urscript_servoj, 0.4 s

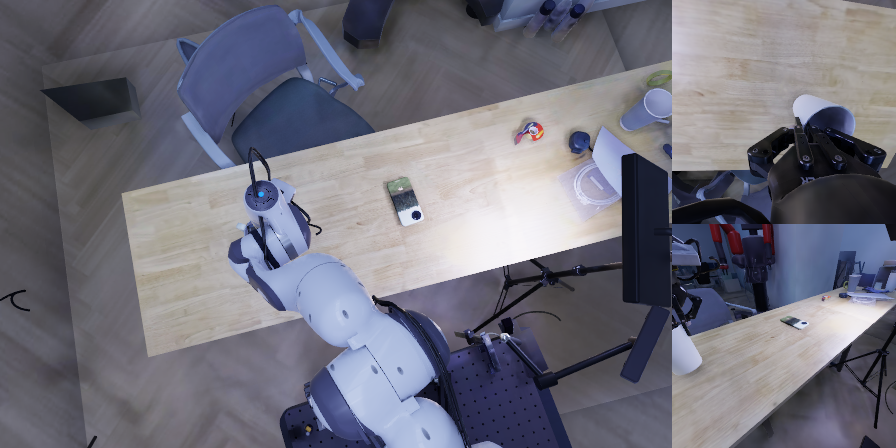R joints 11 44 5 -100 1 144 14, 638 188 130, -1 7 -100, 0 100 7, 8. Camera 380 95 1331, 18 -6 -98, -31 -95 0
servoj([0.1901, 0.7612, 0.0842, -1.7382, 0.0103, 2.5082, 0.2483])
rq_move(231)

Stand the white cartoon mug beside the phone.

servoj([0.1789, 0.6986, 0.0944, -1.7957, 0.0192, 2.5082, 0.2351])
rq_move(255)
